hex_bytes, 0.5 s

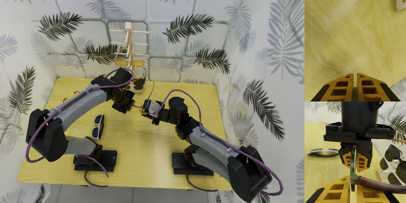R -48 691 376, -90 22 38, 31 -30 90, 4. L -106 734 417, 28 94 18, 50 -31 81, 0. Camera 871, 0 86 52, 100 0 0

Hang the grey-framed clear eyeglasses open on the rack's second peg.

7F18058087F77F381DFFF8037F974B800800800B7C
